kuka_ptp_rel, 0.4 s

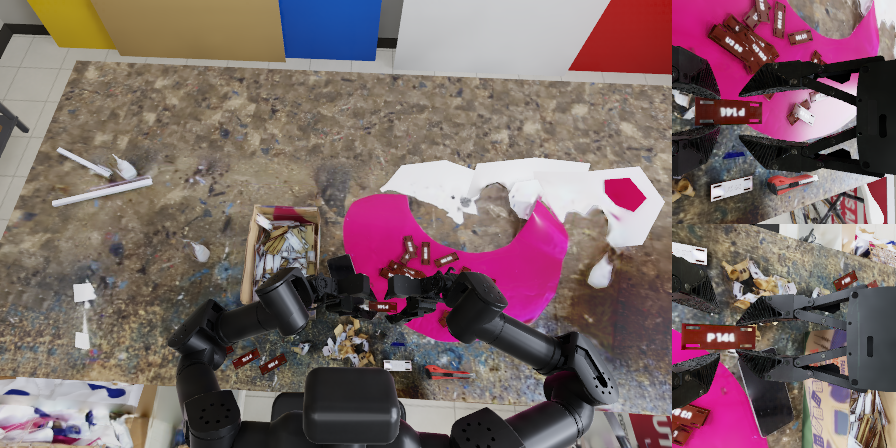R joints -54 -62 52 -138 -28 62 60, 342 -113 145, -2 49 -87, 100 5 0, 43. L joints -44 30 -48 -133 22 79 -45, 345 -75 138, 3 -68 -73, -100 -3 0, 28. Camera 75 15 1280, 41 2 -91, 5 -100 0

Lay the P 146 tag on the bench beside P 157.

R: PTP_REL {A1 2.09, A2 -10.47, A3 -2.55, A4 6.57, A5 -0.02, A6 -14.98, A7 5.48}
R: GRIP(92.2)
L: PTP_REL {A1 14.34, A2 14.52, A3 9.87, A4 -14.97, A5 3.65, A6 -5.87, A7 -0.40}
L: GRIP(13.5)
